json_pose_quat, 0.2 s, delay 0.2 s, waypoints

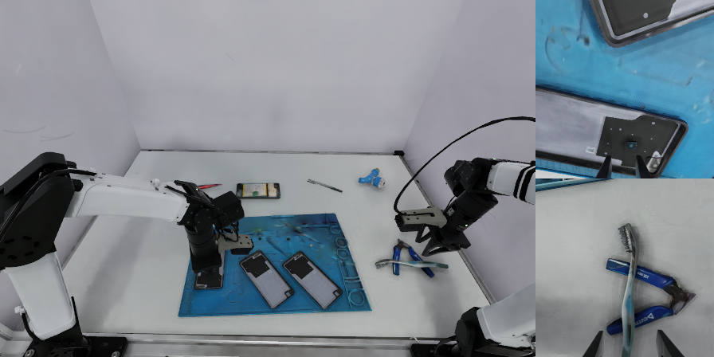R 232 -388 96, -1 28 -96, 100 -3 -2, 39. L 197 156 34, 2 1 -100, -95 -31 -2, 18. Camera -168 5 656, 76 1 -65, 2 -100 1
{"right": {"position": [0.232, -0.388, 0.096], "rotation": [0.103, -0.710, -0.690, -0.095], "gripper": 0.039}, "left": {"position": [0.197, 0.156, 0.034], "rotation": [0.011, -0.810, 0.587, -0.004], "gripper": 0.018}}

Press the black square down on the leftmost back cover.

{"right": {"position": [0.232, -0.389, 0.096], "gripper": 0.040}, "left": {"position": [0.195, 0.156, 0.025], "rotation": [0.011, -0.810, 0.587, 0.002]}}
